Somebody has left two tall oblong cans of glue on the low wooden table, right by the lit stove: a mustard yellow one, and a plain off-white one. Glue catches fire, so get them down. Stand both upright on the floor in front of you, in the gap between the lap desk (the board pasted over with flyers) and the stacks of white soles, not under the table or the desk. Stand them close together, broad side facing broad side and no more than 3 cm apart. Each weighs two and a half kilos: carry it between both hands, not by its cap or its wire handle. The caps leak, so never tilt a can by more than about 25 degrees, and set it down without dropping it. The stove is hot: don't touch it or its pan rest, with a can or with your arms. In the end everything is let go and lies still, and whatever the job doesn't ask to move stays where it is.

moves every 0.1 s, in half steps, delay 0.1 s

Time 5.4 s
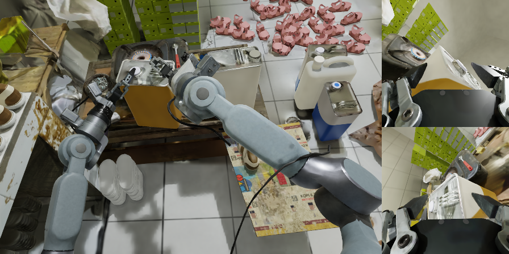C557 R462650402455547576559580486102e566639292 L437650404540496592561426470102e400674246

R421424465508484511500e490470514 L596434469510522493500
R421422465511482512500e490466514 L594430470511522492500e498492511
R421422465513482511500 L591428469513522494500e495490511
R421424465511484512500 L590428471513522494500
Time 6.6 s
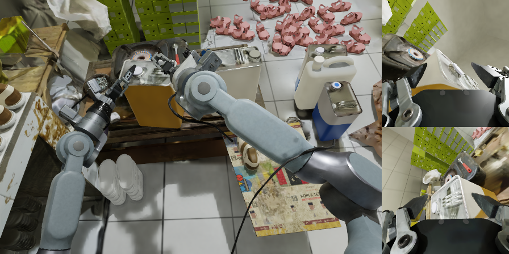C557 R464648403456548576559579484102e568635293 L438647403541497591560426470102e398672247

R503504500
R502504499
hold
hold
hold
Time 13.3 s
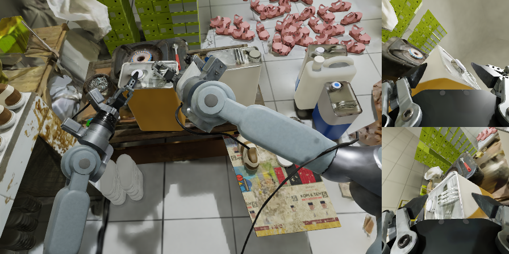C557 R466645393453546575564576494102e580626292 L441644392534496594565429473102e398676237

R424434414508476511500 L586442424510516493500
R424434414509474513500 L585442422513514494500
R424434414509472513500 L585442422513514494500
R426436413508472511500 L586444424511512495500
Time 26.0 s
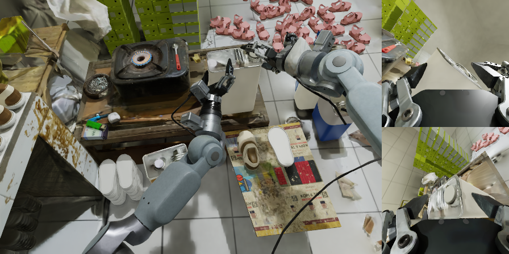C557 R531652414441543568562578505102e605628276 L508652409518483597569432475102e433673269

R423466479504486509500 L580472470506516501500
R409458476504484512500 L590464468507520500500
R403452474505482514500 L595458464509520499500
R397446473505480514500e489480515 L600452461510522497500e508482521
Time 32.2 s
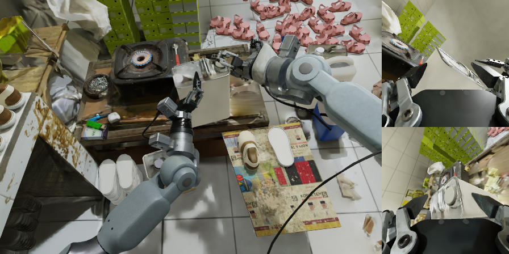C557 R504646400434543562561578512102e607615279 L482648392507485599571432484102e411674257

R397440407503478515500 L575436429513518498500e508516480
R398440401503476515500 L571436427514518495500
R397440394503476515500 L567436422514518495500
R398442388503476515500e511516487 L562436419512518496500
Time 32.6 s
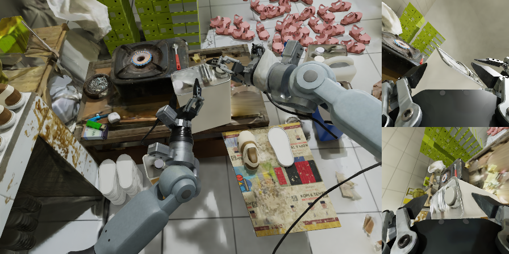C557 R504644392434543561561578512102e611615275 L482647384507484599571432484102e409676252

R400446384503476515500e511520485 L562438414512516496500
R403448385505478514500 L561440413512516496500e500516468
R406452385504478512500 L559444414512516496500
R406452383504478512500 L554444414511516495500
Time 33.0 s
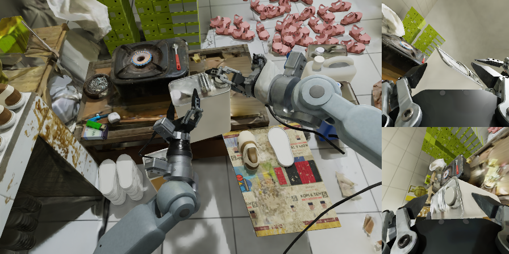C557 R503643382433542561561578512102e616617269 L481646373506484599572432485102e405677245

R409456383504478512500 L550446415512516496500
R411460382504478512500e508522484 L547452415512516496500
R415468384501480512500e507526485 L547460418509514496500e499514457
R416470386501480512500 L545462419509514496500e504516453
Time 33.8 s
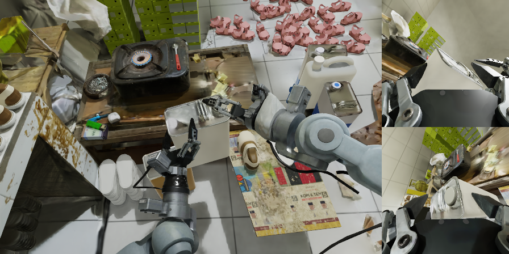C557 R500646358433543561561578513102e623620258 L478648350505484599572432485102e400680227

R423492393503480510500e502524486 L538484429508512497500e506512439
R424492397503480510500e502526489 L536484433509512496500e510512434
R423490403504482512500 L535482438510512497500
R427490407504482512500 L535482443512512496500
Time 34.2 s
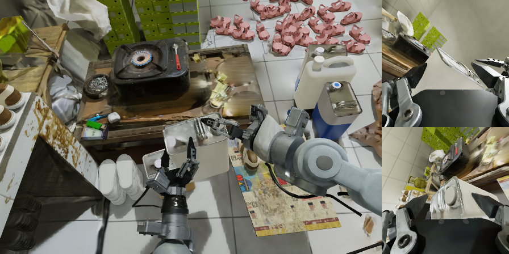C557 R498652348433543560562578513102e625623253 L477655340504486599572432487102e398680216

R426496413502482513500 L536486450513512498500
R428500419502482513500 L539492455512512499500e516506447
R428502423502482513500 L539496462512512499500e521510443
R426500427502482513500 L538500468512512499500
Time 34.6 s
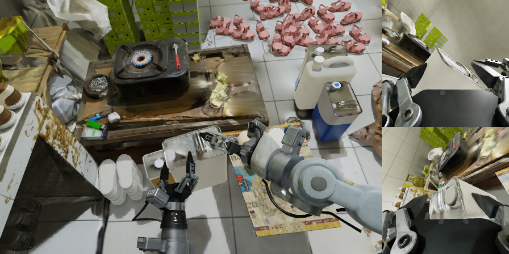C557 R497660342433543561562578512102e626625251 L475661333504485599572432487102e398680207

R424500431502482513500 L536500474512512499500
R423502437503480515500 L538502478512512499500e524508458
R423504440503480515500e485538506 L540506481510512500500e535512453
R422504445503482515500e483540510 L541508485510512500500
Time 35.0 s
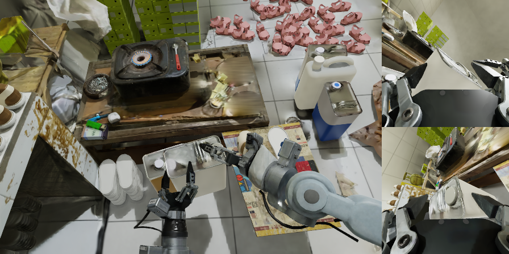C557 R497669339434544561562577512102e626628250 L475670330504485599572432487102e400680200

R421500448502482516500 L545504487512514499500
R421498451503482518500 L549502490512514499500e541514468
R424500451503482515500 L555504488512514499500e553518457
R421500451502480516500 L556506485512514499500
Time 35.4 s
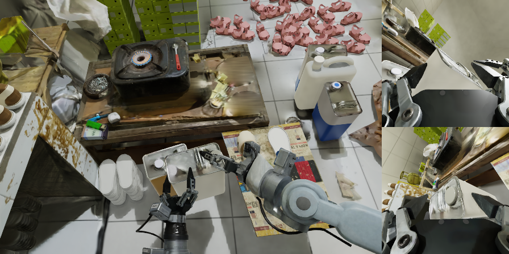C557 R496679339434544561562577512102e625633249 L474680330504485599572431487102e405682194

R418496450503480518500 L555504488513514501500
R418496450503482518500e480540507 L558502488510516500500e551514471
R418498450503482518500e477542506 L561502489510516500500e561514461
R412494449503480518500 L557500487512514499500
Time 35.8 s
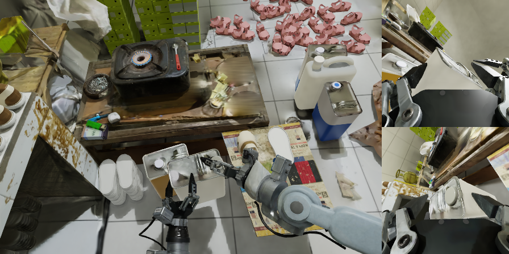C557 R496689339434544561562577512102e623637249 L474690330504485599572432487102e412683189

R408492450503480518500 L553500489512516499500
R405494450504482519500 L555500491512516499500e540508484
R401492450504482519500 L553498492513518501500e549510480
R397494448503482518500 L551500488513516498500
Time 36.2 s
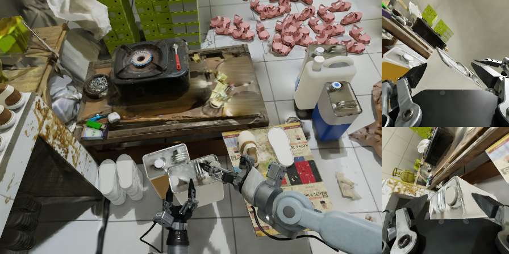C557 R494698339433544561562577512102e620642249 L472700330504485599572432487102e417684185

R393494446501482519500 L551502488513518501500
R391492447501482519500e461552511 L552500490513518501500
R387486448504482519500e458554510 L550492494513518501500e537508491
R385484449504482519500 L548488495514518500500e547508486
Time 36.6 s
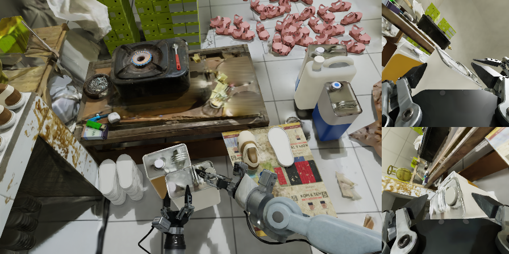C557 R490708338434544560562577512102e616648251 L468710329505486599572432487102e420685184

R383484446502482520500 L547490491513518498500
R383484443502482520500 L552492490512520499500
R383478446504482519500 L553486492513520498500e526506501
R382472449504482519500 L555478495514520500500e533508501
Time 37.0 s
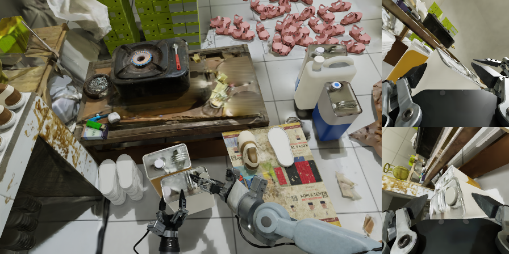C557 R484717337434544561562577512102e611655252 L463719328505486599571431487102e424685182

R381468447502482520500 L555476495514518500500
R382472444502482520500 L557478494513520498500
R382466444504482519500 L561476496513520498500
R382460444504482519500e456538504 L562466500514520500500e523508505
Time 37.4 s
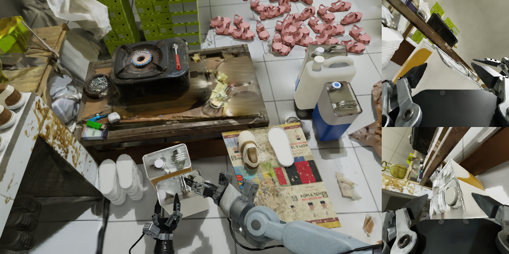C557 R479723337434544561562578512102e606659254 L457725327504486599571431487102e426686182

R383454446502482520500e458536503 L564462501516520498500e528508505
R386456444501482519500 L568462498515520497500
R391456443501480519500 L572464498513522498500
R393452443503482518500 L577458501514522500500
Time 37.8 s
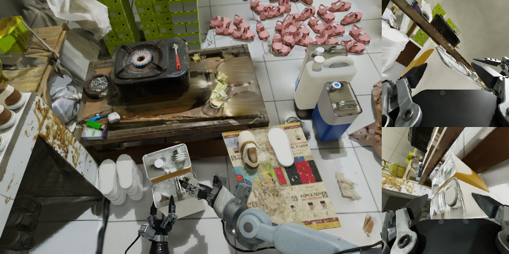C557 R474726337433543561562578512102e602663254 L453729327504486599571431487102e427686182

R396446444504482519500 L578452503516522498500e516506508
R396444444502482520500 L581448504516522498500
R402446445501482519500 L581450504515520497500
R406448444501482519500 L582452505513520498500
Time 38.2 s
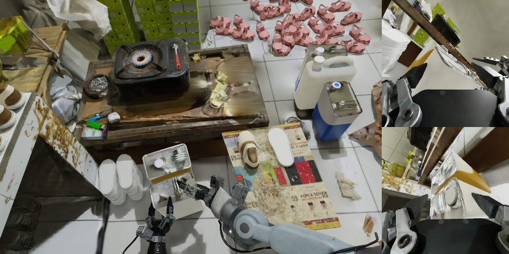C557 R472728337434543561562578513102e600665254 L451730327505485599572432486102e427686183

R408446443501482519500e480516502 L584452504513520498500e499504513
R414452446501482519500 L578456503512518496500
R421460448502484516500 L573464502510516497500
R421460448500484514500e482512503 L573462502512518499500e501504512
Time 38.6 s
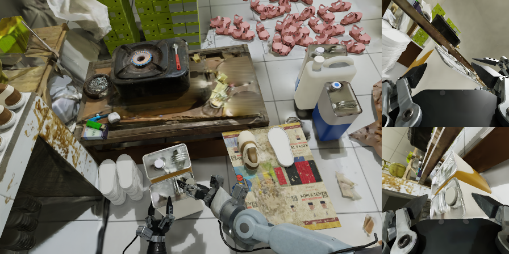C557 R472728337433542562561578513102e600665254 L451730327505484599571432485102e427686184

R430472449499486513500 L566472500509516499500
R439484453498486511500 L558480498506514498500
R438482451498486511500 L556480497506514498500
R437478449498486511500 L556478497506512498500
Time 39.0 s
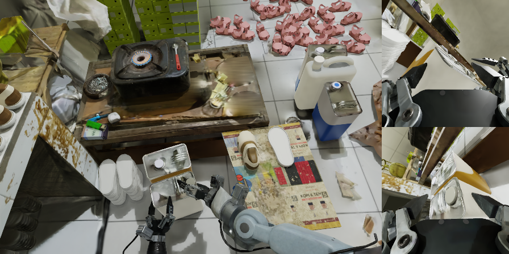C557 R473728338433542562561578513102e599665254 L451730327506484598572432484102e426686184

R434476449498486511500 L555478498506512498500
R434476449498486511500 L555480498506512498500
R434474449498486511500 L555478498506512498500
R434474449498486511500 L555478498506512498500
R434474449498486511500 L555478498506512498500
R434474449498486511500 L555478498505512497500
R434474449498486511500e487510502 L555478498505512497500e496502508
R459490463496486508500 L539488499503504498500
R459490463496486508500e494502502 L539490499504506499500e497502510
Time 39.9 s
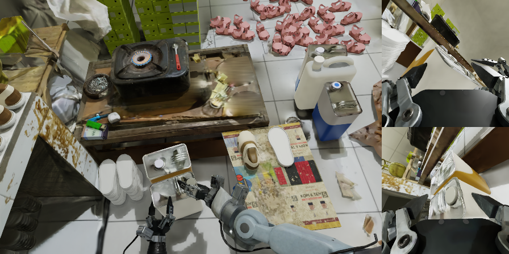C557 R473729337433542561561578513102e599665253 L451730327505483598571432485102e425686185

R457486464497488507500e494504502 L542488500503508498500e487502512
R479494481500490503500 L523498498500502500500
R495498489500494503500 L509500499500498500500
R506502498498498501500 L493502497499498498500
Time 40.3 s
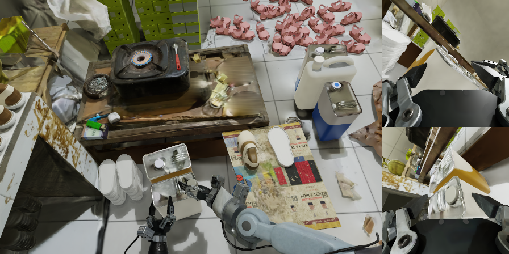C557 R473730337431543559561578514102e600665254 L451730327503483599572432486102e424686186

R517494500 L484494494e513496481
R527488503 L474486491e515494472
R526462509 L474462491
R517442507 L483442493
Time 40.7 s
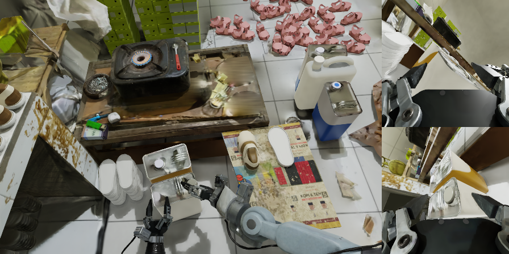C557 R476728336431543558560578514102e603663253 L448728326503484599572432487102e425685182

R510418507 L496418498
R507408507 L505406504e507482458
R508398511 L513396508e515486462
R511400512 L510398510
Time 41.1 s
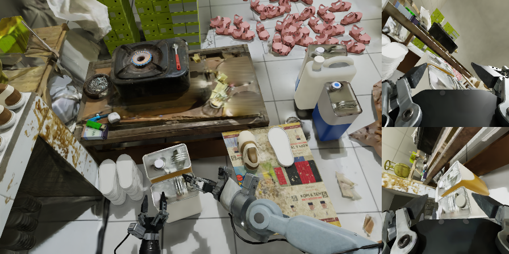C557 R479713338431543558560578513102e608657253 L448714327503485599572432487102e423682176

R515412514 L513408511
R512422513 L514418510
R510444510 L509440506
R509456509 L508454504
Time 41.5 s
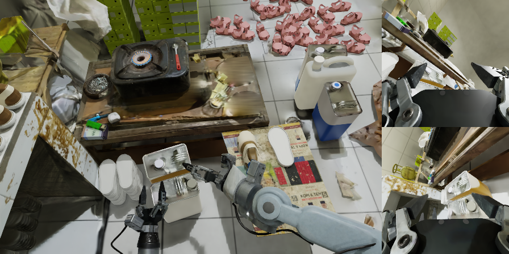C557 R481697340430543558560579514102e612651254 L450698329503484599572431487102e423680172

R507480503 L503478500
R504492502 L502490499
hold
R504502502
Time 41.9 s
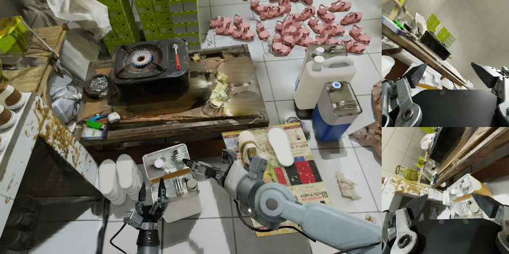C557 R481693341430543558560579514102e613649255 L451693329503483599572431486102e423680172

R503500500
hold
hold
hold
hold
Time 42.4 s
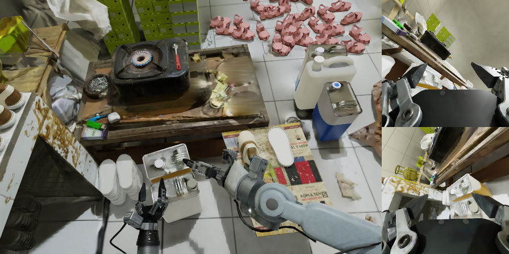C557 R482693341430543558560579514102e613649254 L451693329503484599572431486102e423680172

hold
hold
hold
hold
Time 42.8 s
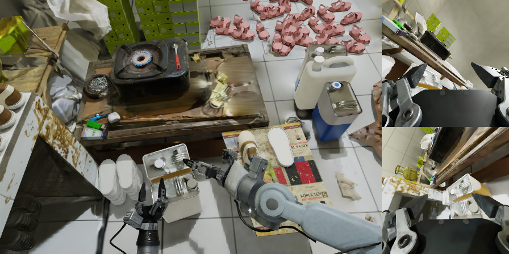C557 R482693341430543558560579514102e613649254 L451693329503484599572432487102e423680172

hold
hold
hold
hold
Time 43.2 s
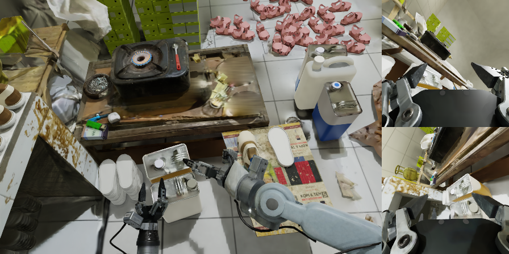C557 R482693341430543558560579514102e613649254 L451693329503484599572432487102e423680172

done
